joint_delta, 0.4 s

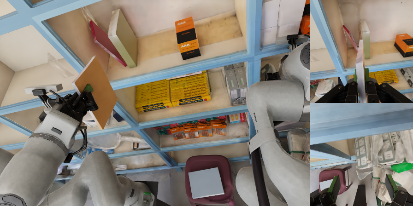R joints -4 -64 -8 -161 -3 125 -5, 346 -361 284, 48 1 -88, -3 -100 -3, 87. L joints -58 -82 -15 -141 47 97 -52, 183 201 578, 95 3 -31, 2 -100 -5, 12. Camera -158 -197 1006, 51 34 -79, 10 -94 -33

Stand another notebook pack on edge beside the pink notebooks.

R500500500500500500500501 L496511527480527546482488
